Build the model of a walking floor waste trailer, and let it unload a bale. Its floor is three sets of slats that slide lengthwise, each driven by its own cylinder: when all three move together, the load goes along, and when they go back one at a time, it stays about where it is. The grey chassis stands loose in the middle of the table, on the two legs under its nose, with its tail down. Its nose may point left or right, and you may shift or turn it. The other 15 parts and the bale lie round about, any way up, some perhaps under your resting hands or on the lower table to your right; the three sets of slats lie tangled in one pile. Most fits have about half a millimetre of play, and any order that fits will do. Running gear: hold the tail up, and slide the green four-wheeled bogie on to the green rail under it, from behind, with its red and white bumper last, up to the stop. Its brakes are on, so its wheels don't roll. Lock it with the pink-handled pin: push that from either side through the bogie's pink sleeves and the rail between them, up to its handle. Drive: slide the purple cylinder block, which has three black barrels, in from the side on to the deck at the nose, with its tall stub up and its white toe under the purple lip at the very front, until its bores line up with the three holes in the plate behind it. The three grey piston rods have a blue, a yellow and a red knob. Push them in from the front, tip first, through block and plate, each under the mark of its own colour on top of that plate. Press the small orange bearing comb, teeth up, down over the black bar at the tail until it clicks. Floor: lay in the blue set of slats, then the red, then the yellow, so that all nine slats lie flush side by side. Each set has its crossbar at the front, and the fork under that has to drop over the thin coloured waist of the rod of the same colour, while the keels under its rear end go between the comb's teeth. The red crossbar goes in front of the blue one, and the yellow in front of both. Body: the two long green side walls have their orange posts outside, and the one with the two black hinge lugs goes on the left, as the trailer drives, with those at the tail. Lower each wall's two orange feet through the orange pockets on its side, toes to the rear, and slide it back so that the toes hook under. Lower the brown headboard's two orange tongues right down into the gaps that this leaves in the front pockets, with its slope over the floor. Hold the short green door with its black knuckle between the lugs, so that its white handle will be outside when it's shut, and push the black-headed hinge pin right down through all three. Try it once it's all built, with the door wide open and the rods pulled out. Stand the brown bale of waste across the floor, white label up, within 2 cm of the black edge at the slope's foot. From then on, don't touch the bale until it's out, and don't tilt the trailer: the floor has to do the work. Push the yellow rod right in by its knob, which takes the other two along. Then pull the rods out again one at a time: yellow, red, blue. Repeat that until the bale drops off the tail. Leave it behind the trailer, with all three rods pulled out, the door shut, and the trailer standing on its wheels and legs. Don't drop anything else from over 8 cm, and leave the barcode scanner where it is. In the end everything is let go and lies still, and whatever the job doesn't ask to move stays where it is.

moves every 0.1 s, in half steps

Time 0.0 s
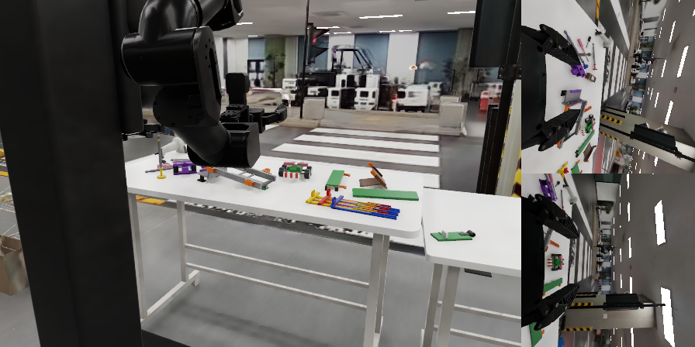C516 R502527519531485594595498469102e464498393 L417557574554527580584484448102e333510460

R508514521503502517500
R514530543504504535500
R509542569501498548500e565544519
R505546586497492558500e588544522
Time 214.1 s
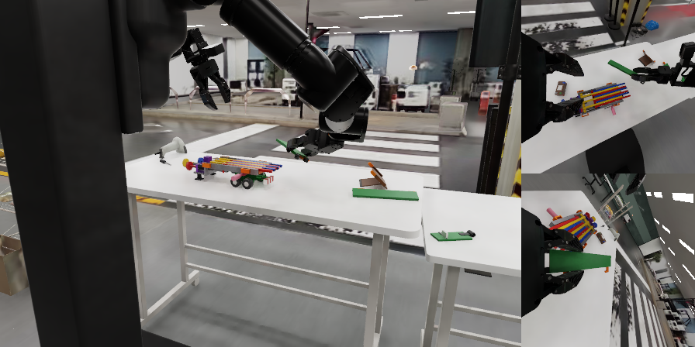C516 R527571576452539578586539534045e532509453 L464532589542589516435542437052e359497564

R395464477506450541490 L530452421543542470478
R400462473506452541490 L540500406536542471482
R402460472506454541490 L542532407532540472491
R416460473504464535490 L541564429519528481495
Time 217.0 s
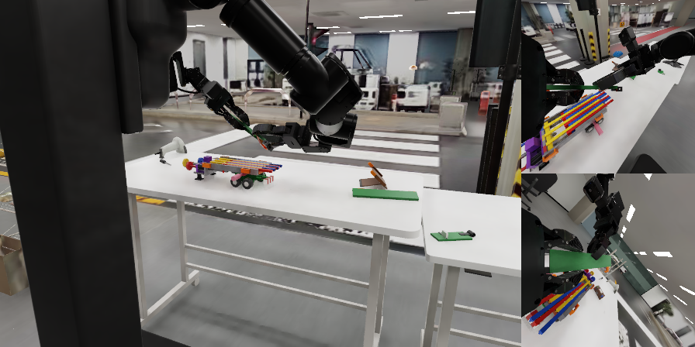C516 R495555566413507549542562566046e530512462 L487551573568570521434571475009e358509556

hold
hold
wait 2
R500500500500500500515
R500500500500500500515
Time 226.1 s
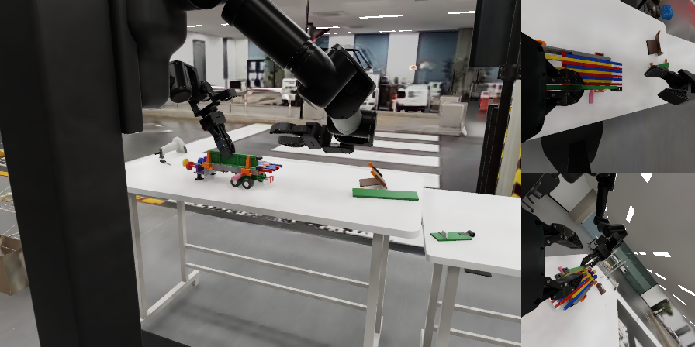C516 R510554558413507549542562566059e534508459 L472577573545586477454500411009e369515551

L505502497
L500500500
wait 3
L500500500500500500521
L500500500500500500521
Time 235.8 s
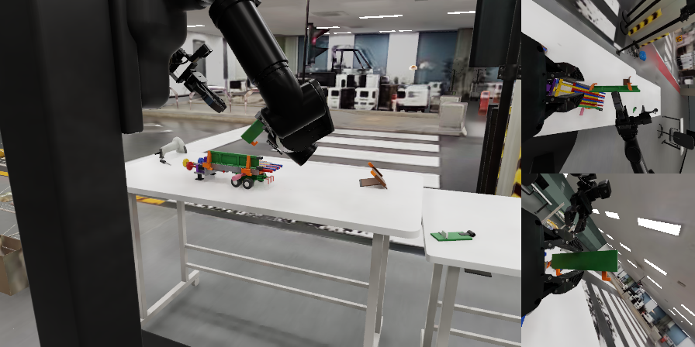C516 R501546587476492597569569523046e513523444 L464538596570570488480503402029e359512552

R445498517484520559490
R444500515482518555490
R442500516480518556490
R439498515484514547490
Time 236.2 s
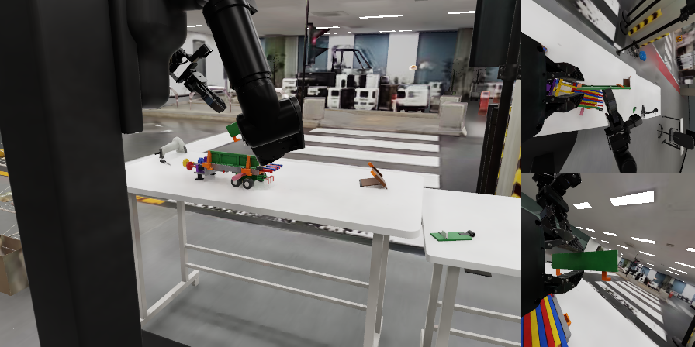C516 R491547590491500600539592504046e500529443 L464538596570570488480503402029e359512552

R437494515486508539490
R444488512492504521490
R449480512499500505490
R469488507
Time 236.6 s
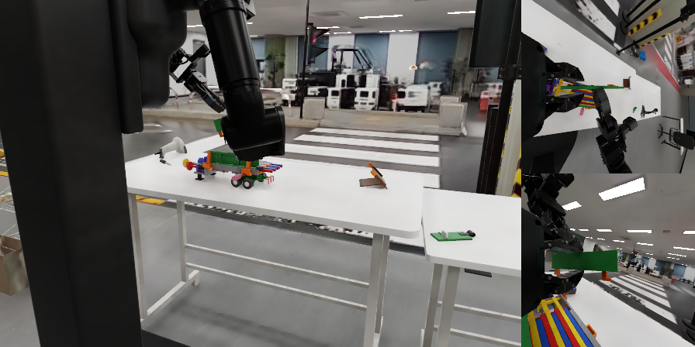C516 R481545593493504600527596498046e493531444 L464538596570570488480503402029e359512552

R488494503
R501496502
hold
hold
hold
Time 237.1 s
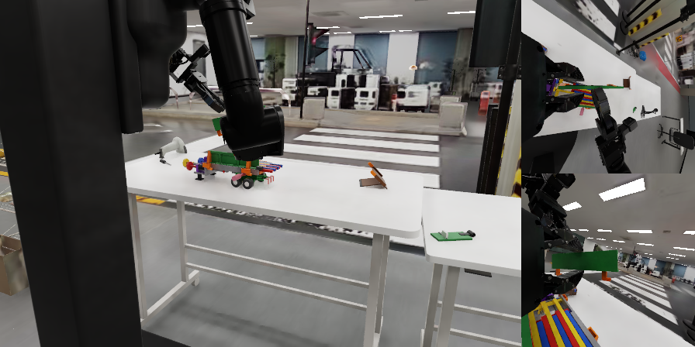C516 R480545593494504600527596498046e492531444 L464538596570570488480503402029e359512552

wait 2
L511510498
L520520495
L519520493
L514518496
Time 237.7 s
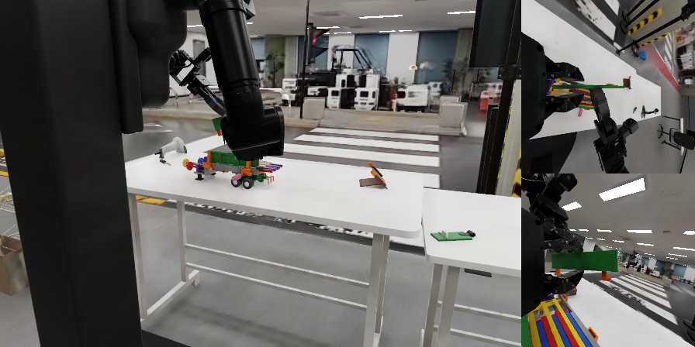C516 R480545593494504600527596498046e492531444 L467541595570570488480503402029e361513552

L512514497
L511512496
L511510498
L509508499
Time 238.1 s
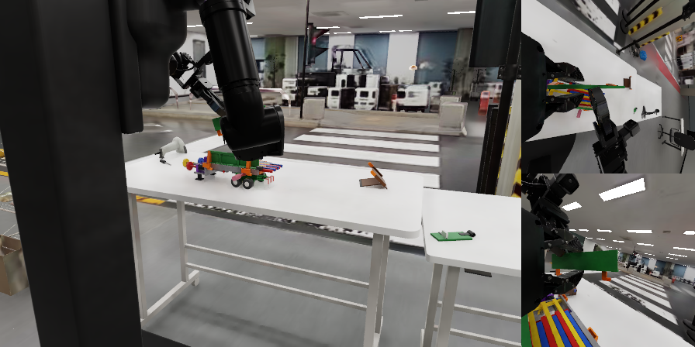C516 R480545593494504600527596498046e492531444 L470544595570570488480503402029e363514551

L509508499
L509508499
L506506499500498500470
L502502499500498500470
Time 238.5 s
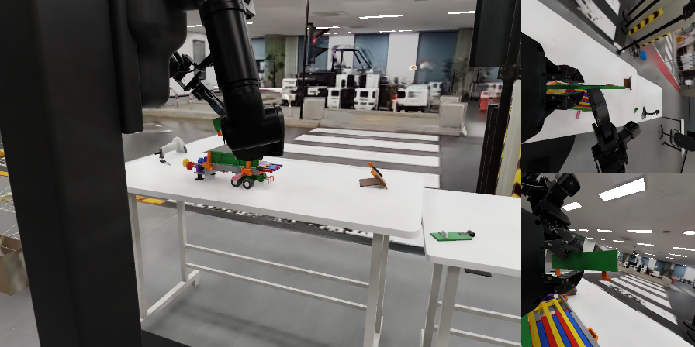C516 R480545593494504600527596498046e492531444 L471545595570570488480503402015e364515551

L500500500500500500479
L500498500500500500491
L500498500500500500491
L500498500500500500491
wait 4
R500500500500500500515
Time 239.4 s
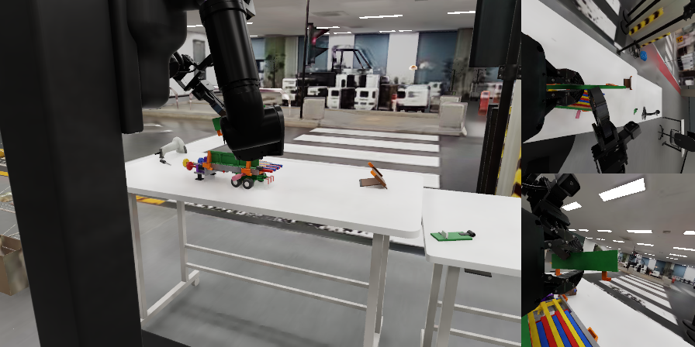C516 R480544593494504600527596498046e492531444 L471545595570570488480503402009e364515551

R500502500500500500515
R500502500500500500514
R500502500500500500507
hold
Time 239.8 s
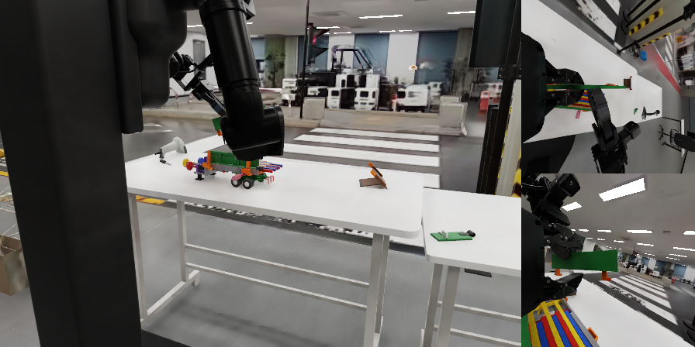C516 R480545593494504600527596498059e492531444 L471545595570570488480503402009e364515551

hold
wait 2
R501498474
R502498450
R505502434
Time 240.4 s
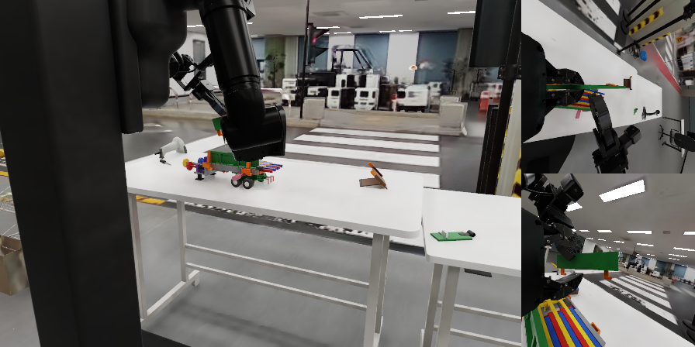C516 R480544587493504600527596498059e493530439 L471545595570570488480503402009e364514551

R507500433
R507498442 L493506509501508509491
R506498452 L487512517503516517491
R504498472 L504546530508526528491
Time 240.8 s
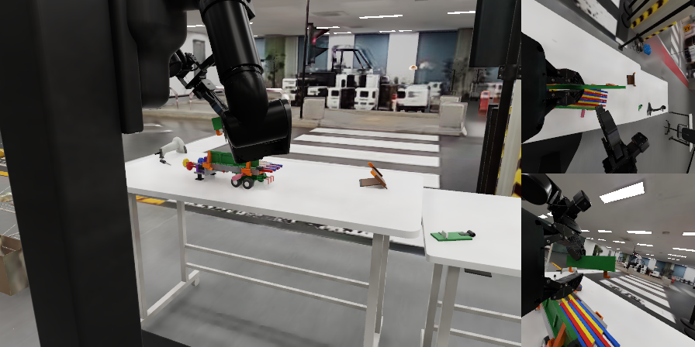C516 R481544577493504600527596498059e494527429 L470547597563576483471503404009e367510555

R503502489 L525580530510532536491
L527590519507526531491
L516586516503518524491
L503574512501508513491
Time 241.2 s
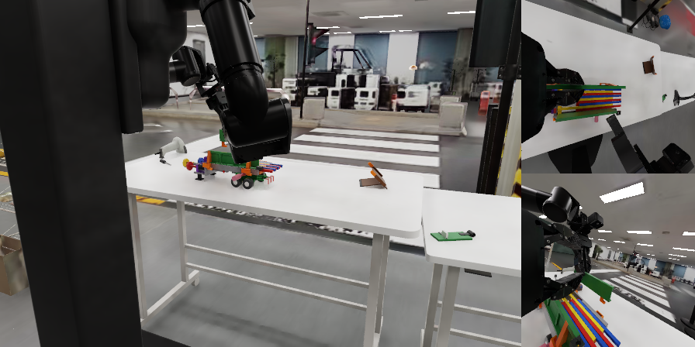C516 R481544576493504600527596498059e495526428 L475563600545586478455500411009e380504561

L501560506501502506491
L496534505
L499516498
hold
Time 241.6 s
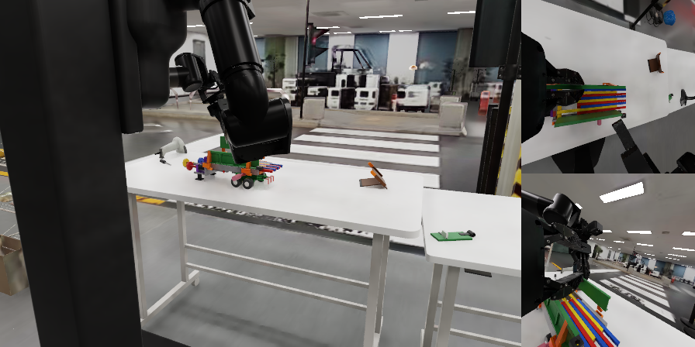C516 R481544576493504600527596498059e495526428 L475568600544587478455500411009e382504560

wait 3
L500504500
L500506500499502498491
L500506500
L500506500
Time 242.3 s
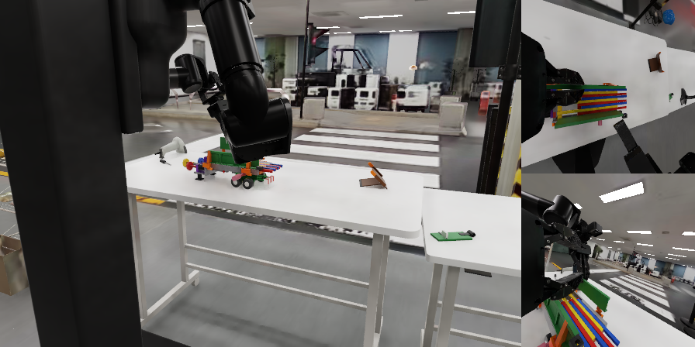C516 R481544576493504600527596498059e495526428 L475569601544587477454500411009e383504560

L502506499
L502506499
L499508498
L501508497
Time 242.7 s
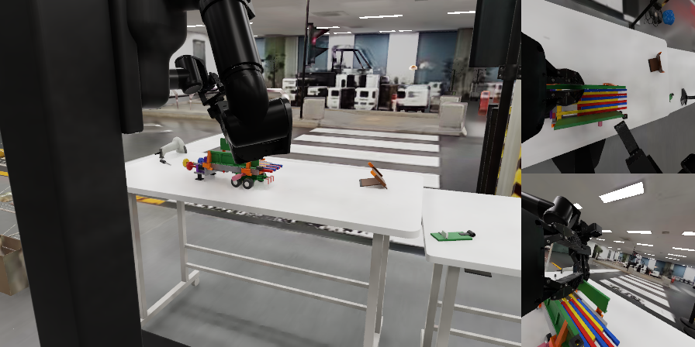C516 R481544576493504600527596498059e495526428 L475570601544587478454500411009e383504560

L501508497e497492507
L501508497e497492507
L495510503
L495514503
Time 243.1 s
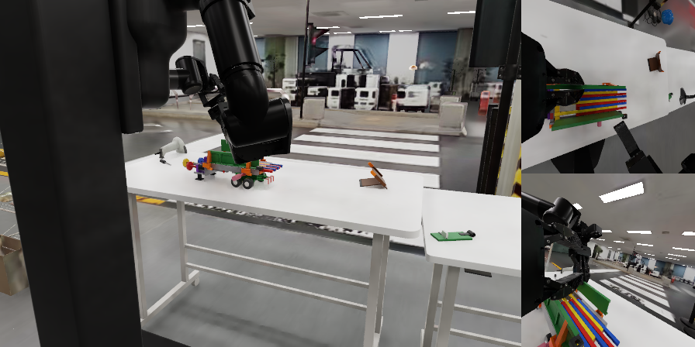C516 R481544576493504600527596498059e495526428 L476571600545587477453500412009e383503561

L495518503
L500500500500500500491
L500500500
hold
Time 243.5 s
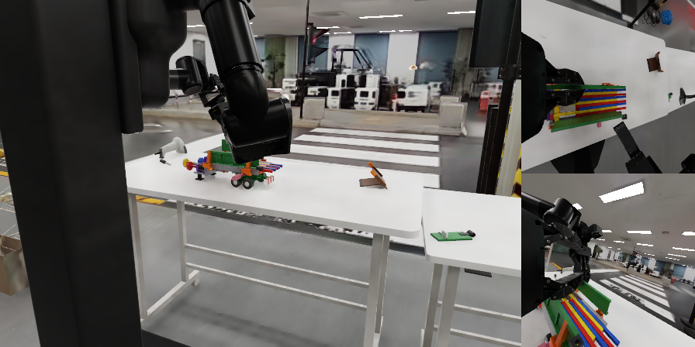C516 R481544576493504600527596498059e495526428 L477571600545586477453501412009e383503561

hold
L497504499
L497504499
L497500499
L496498500
L494498501
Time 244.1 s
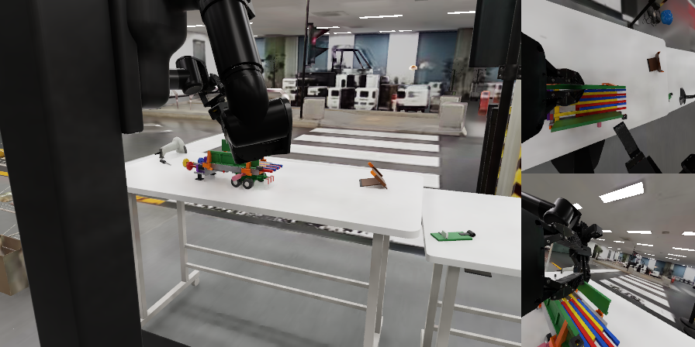C516 R481544576493504600527596498059e495526428 L476571601545586477453501412009e383503561

L493498500
L493498500498498501491
L495496499
L497496499
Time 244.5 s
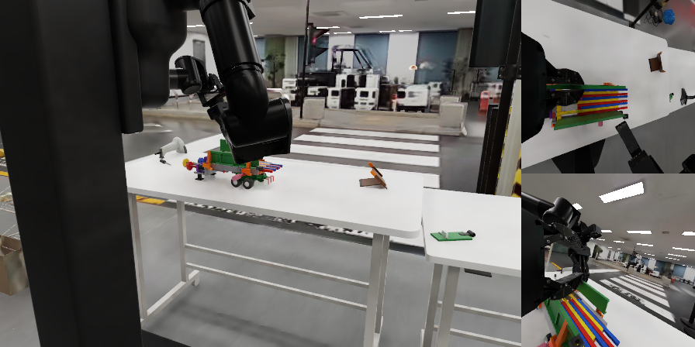C516 R481544576493504600527596498059e495526428 L475571601544587477454500411009e382503561

L499496498
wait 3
L502496499
L504498500
L504498500
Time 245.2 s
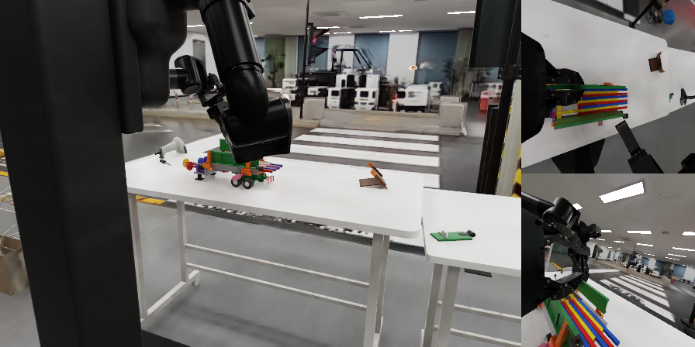C516 R481544576493504600527596498059e495526428 L475571600544587477454500411009e382503561

L503498498
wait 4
L503498501
hold
L503500501
L501504502
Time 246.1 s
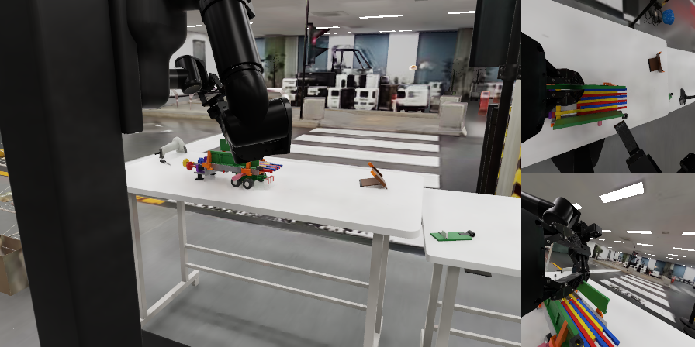C516 R481544576493504600527596498059e495526428 L475571600544587477454500411009e382503561

L501504502
L500504500
L500506500
L500506500
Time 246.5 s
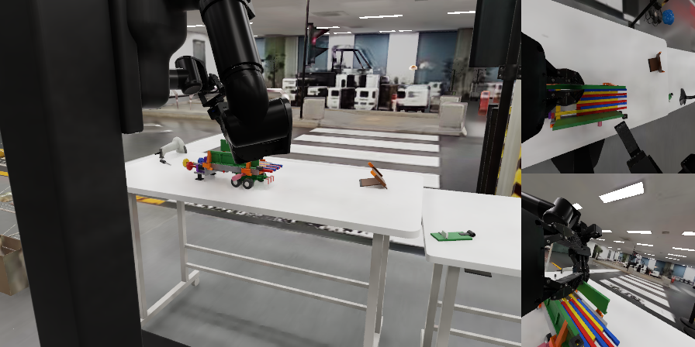C516 R481544576493504600527596498059e495526428 L475571600544587477454500411009e382503561

L500506500e500492504
L500504500e499492505
hold
hold
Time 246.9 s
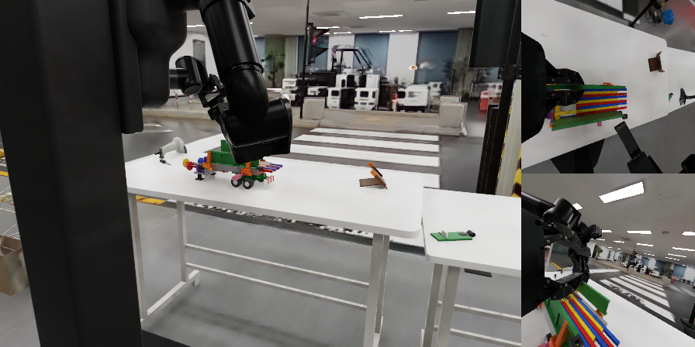C516 R481544576493504600527596498059e495526428 L476572600544586477454500411009e382502561

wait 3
L498500501
L498504501
L498510501
L500514500
L502516499
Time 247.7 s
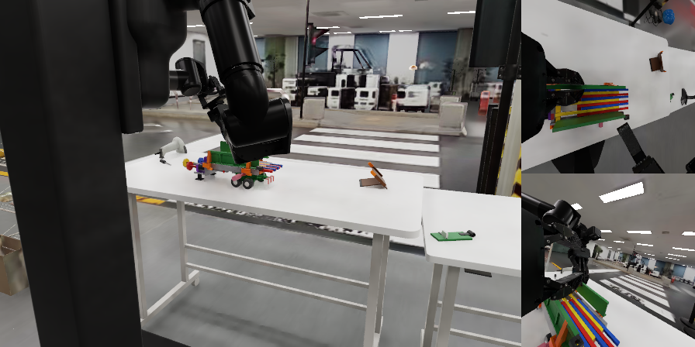C516 R481544576493504600527596498059e495526428 L475573601544587477454500411009e383502561

L502514499
L502514499
L500512500
L500510500
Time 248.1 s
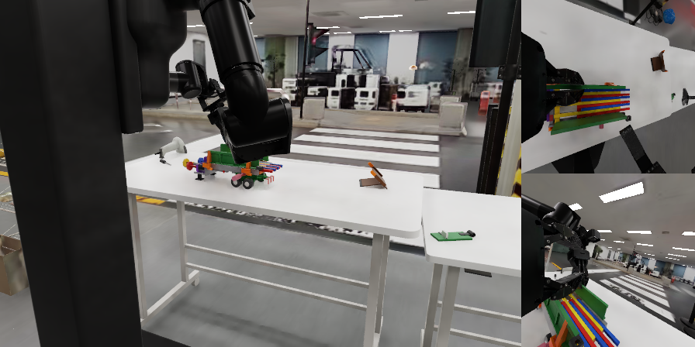C516 R481544576493504600527596498059e495526428 L475576601544587477454500411009e383503561

L500508500e503492505
L502510499e503490505
L498508501
L500508500
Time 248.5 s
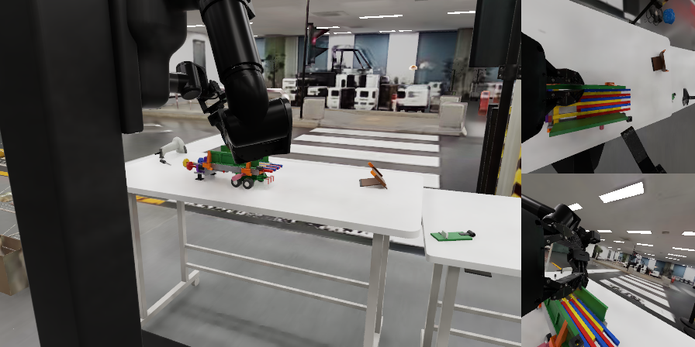C516 R481544576493504600527596498059e495526428 L476577600545586477454500411009e383502561

L500506500
L500500500
hold
hold
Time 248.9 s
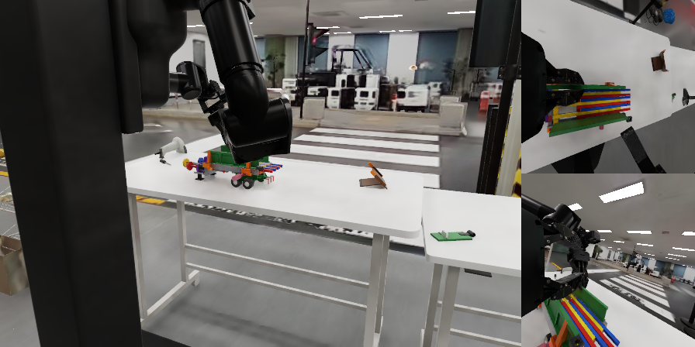C516 R481544576494504600527596498059e495526428 L476577600544586476454500411009e384502561

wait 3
L500504500
L503504498
L505502497
L507502496
L509502495
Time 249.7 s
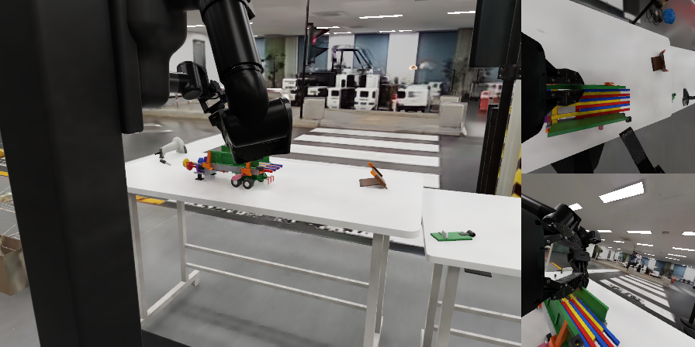C516 R481544576494504600527596498059e495526428 L476577600544586477454500411009e384502561

L509502495
L509502495
L509502495
L509502495
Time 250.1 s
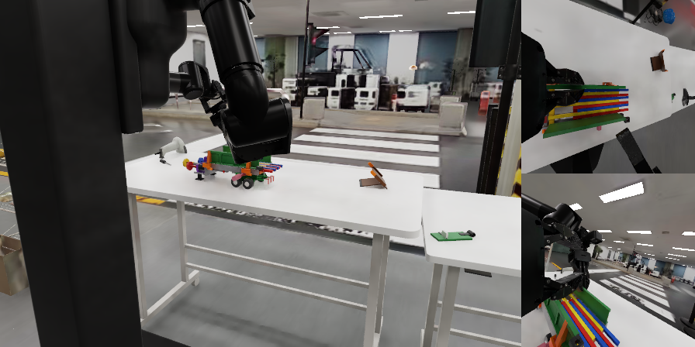C516 R481544576494504600527596498059e495526428 L478577599544587477454500411009e385502561

L505502497
L503502498e501492506
L500500500
hold
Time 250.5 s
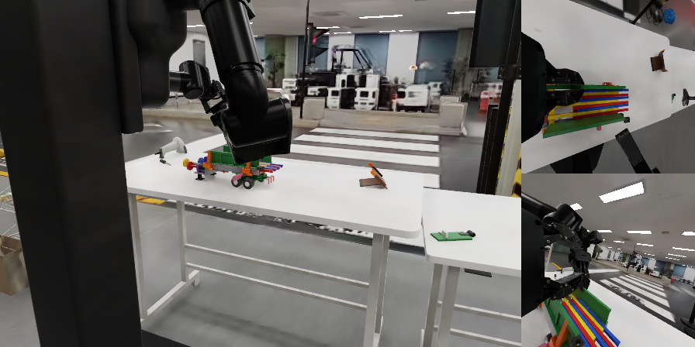C516 R481544576494504600527596498059e495526428 L478577599544587477454500411009e385501562

hold
hold
L502500499500500500521
L502500499500500500521
L500500500500500500519
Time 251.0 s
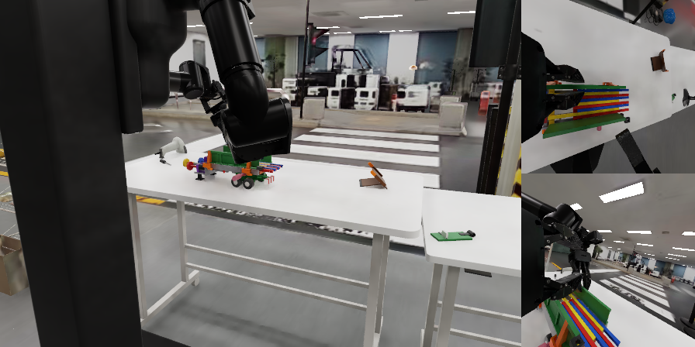C516 R481544576494504600527596498059e495526428 L478577599544587477454500411024e385501562

L500500500500500500508
hold
hold
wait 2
R523506488498500497500 L493478504
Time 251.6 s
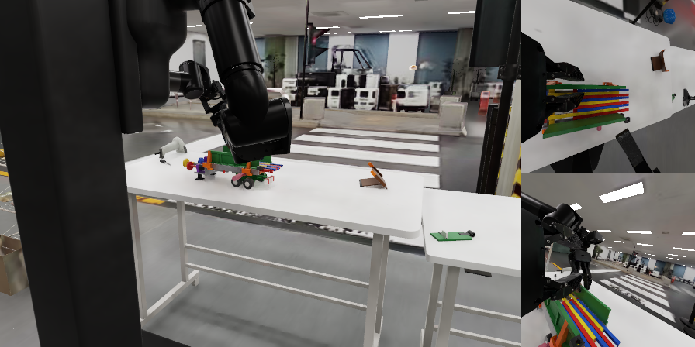C516 R482544575493504600527596498059e496525428 L478577599544587477454500411029e384501562

R547514474495500491500 L485458507
R580524473485500472500 L484442512
R595528480478498455500 L485440509
R610526490473496446500 L488448507
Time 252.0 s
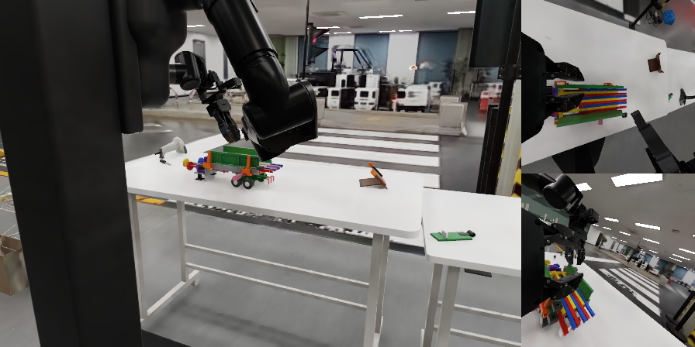C516 R498551570495519598548587486059e508519425 L474567601544587477454500411029e380498564

R611526494472496445500 L490456506
R613524498473496444492 L497474502
R610528497473496446492 L499490503
R614530499472496445488
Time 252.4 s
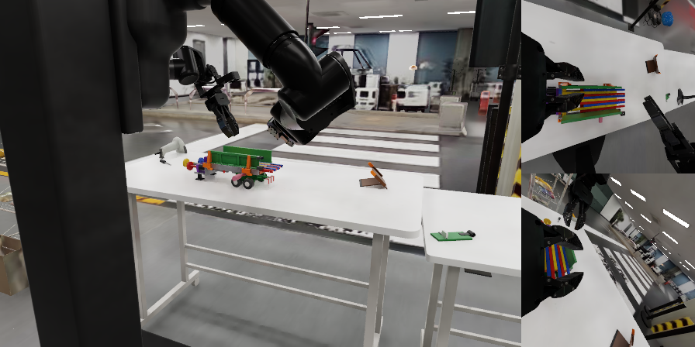C516 R520557569504539592577557473053e523510428 L473563602544587477454500411029e378497565

R614528499472496445491
R615528501473496446488
R610532501473496446491e533480536
R610534501472496445488e526488540
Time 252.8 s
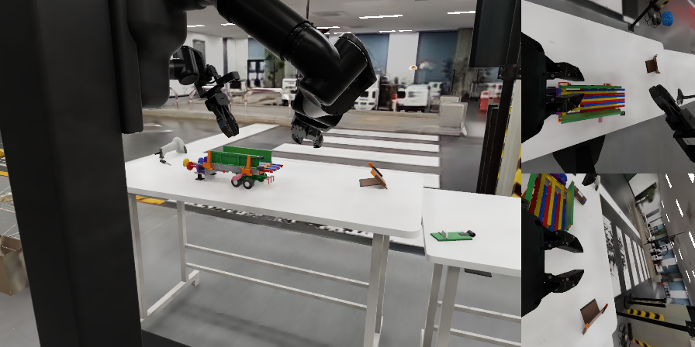C516 R543564569519553583593517468041e532504435 L473563602544587477454500411029e378497565

R610534501471496447491
R611532503471496447489
R612534505473498446493
R609536507473498446492
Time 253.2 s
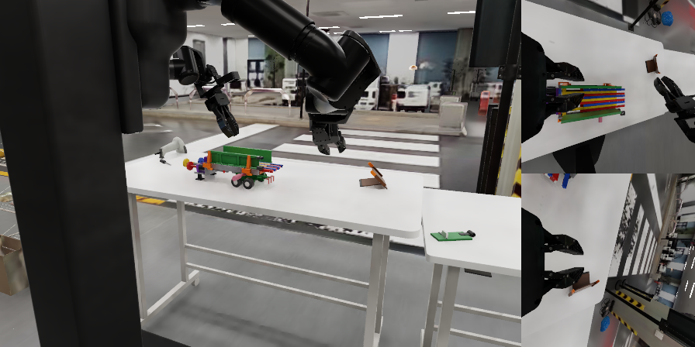C516 R566571569539557572592474471030e536503444 L473563602544587477454500411029e378497565

R606540506471496447495
R603540508472496449500
R600540508473498451500
R585542510476498461500
